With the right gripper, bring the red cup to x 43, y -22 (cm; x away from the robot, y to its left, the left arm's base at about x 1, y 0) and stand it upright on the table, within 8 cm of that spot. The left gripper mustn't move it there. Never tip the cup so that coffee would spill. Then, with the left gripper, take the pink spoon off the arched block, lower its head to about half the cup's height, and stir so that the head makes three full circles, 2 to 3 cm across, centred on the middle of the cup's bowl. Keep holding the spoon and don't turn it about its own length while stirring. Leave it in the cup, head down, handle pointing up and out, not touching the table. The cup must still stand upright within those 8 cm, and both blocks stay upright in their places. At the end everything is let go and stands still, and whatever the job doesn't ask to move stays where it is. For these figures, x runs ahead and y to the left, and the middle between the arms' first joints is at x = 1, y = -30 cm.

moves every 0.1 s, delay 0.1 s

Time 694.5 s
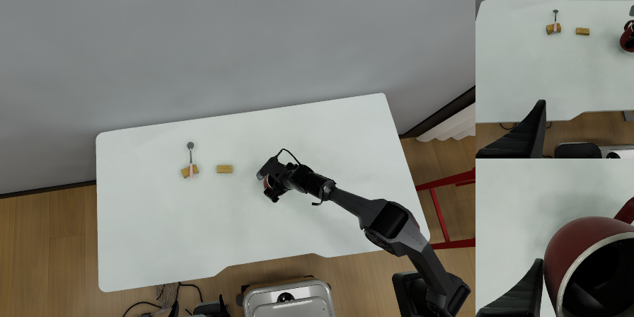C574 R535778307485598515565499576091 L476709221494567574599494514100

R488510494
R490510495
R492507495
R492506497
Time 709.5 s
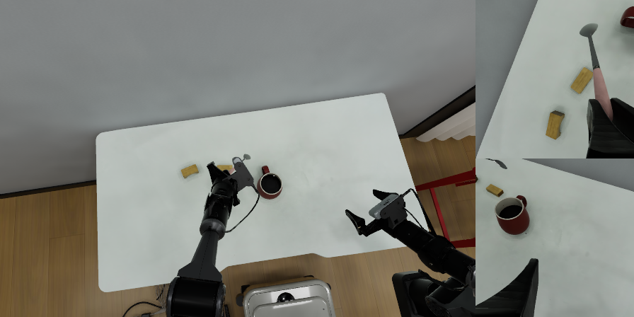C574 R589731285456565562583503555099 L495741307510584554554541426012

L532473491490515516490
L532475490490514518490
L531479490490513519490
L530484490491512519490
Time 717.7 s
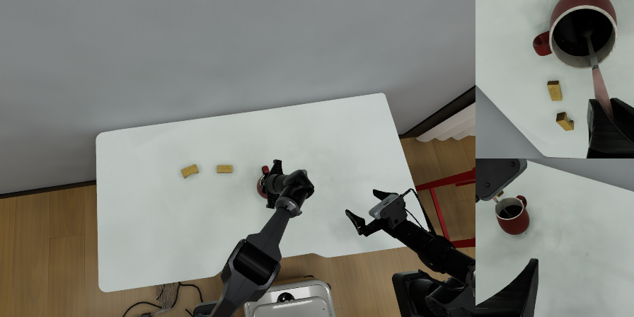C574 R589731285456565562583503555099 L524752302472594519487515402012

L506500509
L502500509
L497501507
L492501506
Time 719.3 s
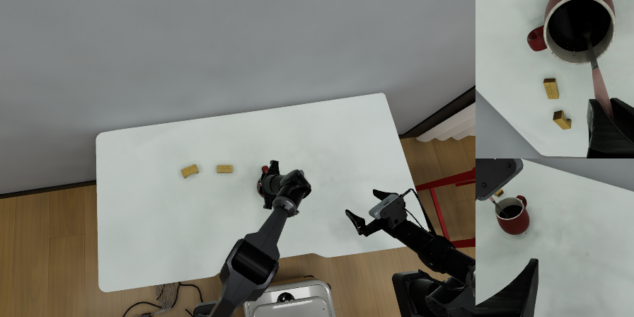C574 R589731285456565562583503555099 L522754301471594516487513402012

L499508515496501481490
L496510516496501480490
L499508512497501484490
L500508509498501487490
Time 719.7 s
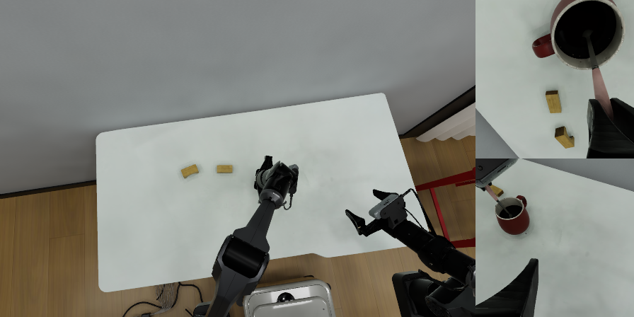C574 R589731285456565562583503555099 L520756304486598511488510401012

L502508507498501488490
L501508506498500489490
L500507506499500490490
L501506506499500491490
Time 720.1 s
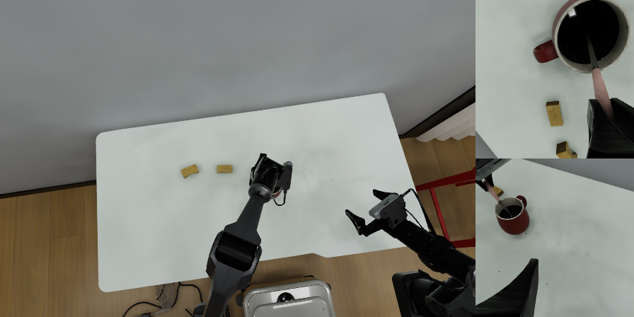C574 R589731285456565562583503555099 L518758306497600507488507401012

L501506506500500492490
L501507506500500492490
L502505505500499493490
L502503504501499495490
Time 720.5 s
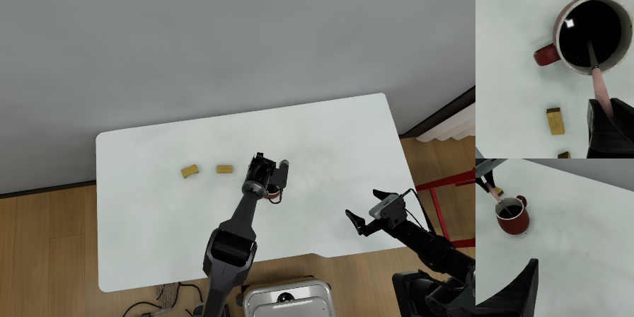C574 R589731285456565562583503555099 L518760307504600505487505401012

L502502503501499497490
L502502503
L502502503
L502502502
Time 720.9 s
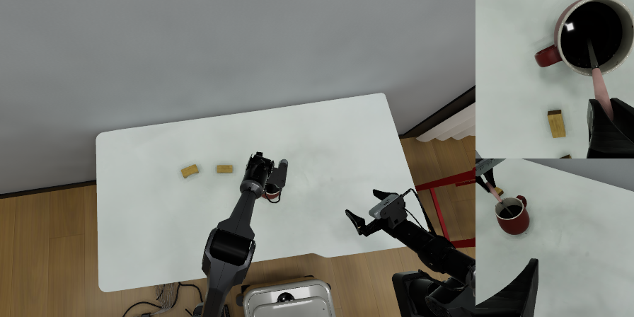C574 R589731285456565562583503555099 L518760307505600505487506401012

L501502502
hold
hold
hold
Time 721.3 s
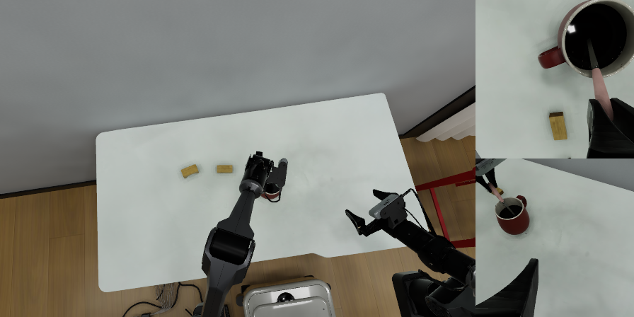C574 R589731285456565562583503555099 L518761308507600506488507401012

hold
hold
L500500499500500500529
L500500499500500500529
L500500499500500500522
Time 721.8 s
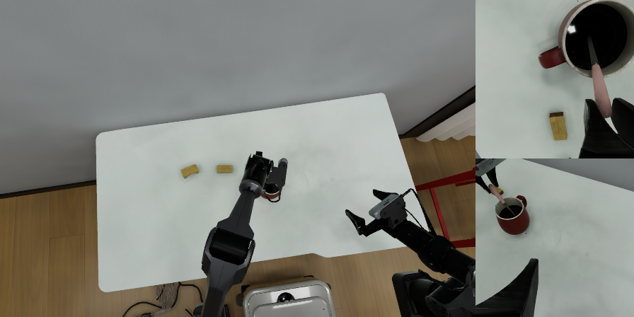C574 R589731285456565562583503555099 L518761308507600506488507401027

hold
hold
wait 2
L497488500
L493478500
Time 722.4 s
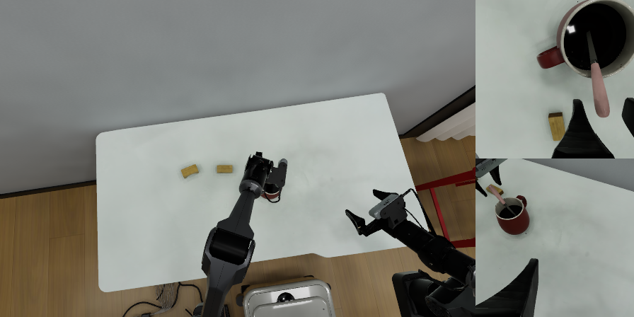C574 R589731285456565562583503555099 L518761308507600506488507401040

L487460496
L481447492501500499500
L479449475507500497500
L479457461513500496500
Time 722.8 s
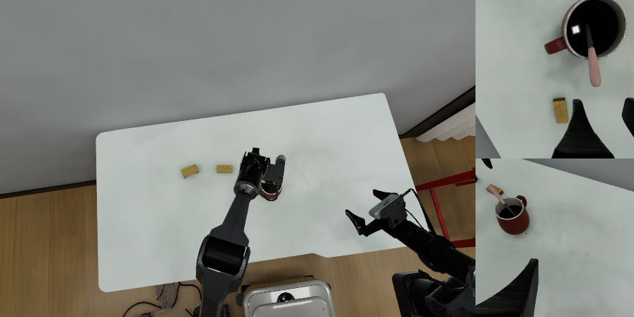C574 R589731285456565562583503555099 L514749307508599509489510401040

L485476461513500496500
L492488474512500496500
L495494483510500497500
L496496488508500498500
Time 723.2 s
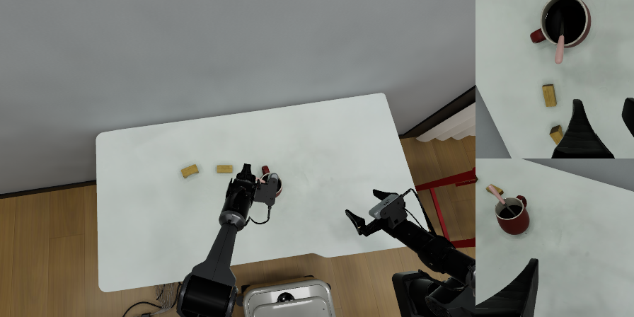C574 R589731285456565562583503555099 L509740294512597521489522403040

L497496490506500498500
L497496493505500498500
L498497494504500499500
L498497494504500499500
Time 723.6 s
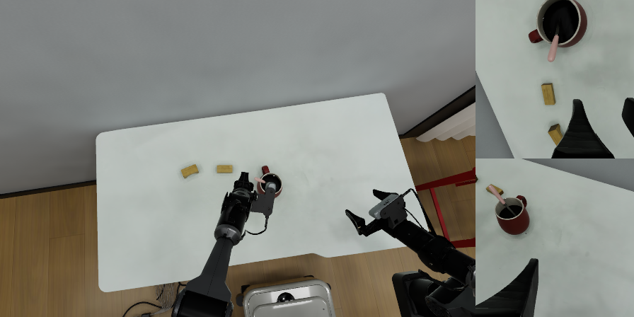C574 R589731285456565562583503555099 L508740290514595526489528405040

L498497494504500499500
L498497494504500499500
L499497497
L500498500
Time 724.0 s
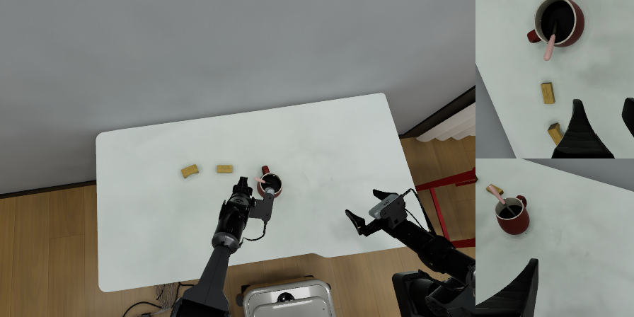C574 R589731285456565562583503555099 L507739287515594529489531406040

L500498501
L500498501
L500498501
L500498501
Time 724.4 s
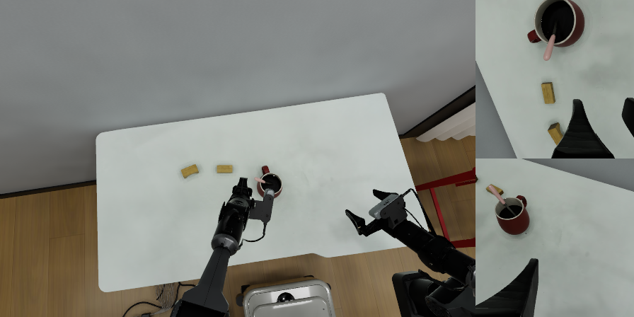C574 R589731285456565562583503555099 L507739287515594530489532406040

L500498501
hold
hold
hold
hold
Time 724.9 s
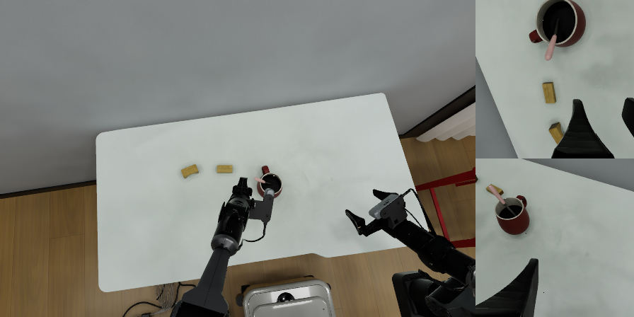C574 R589731285456565562583503555099 L507739287515594531489532406040

hold
hold
hold
hold
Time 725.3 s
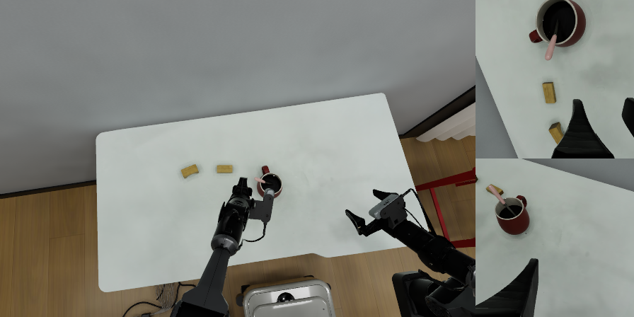C574 R589731285456565562583503555099 L507739287515594531489532406040

hold
hold
hold
hold
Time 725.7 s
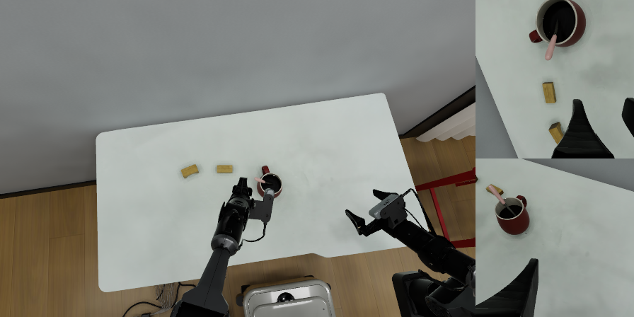C574 R589731285456565562583503555099 L507739287515594531489532406040

hold
hold
hold
hold
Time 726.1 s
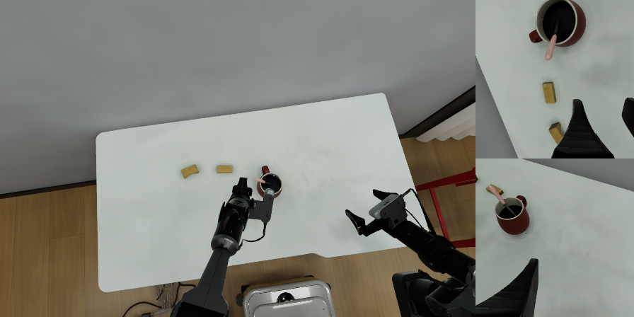C574 R589731285456565562583503555099 L507739287515594531489532406040

done
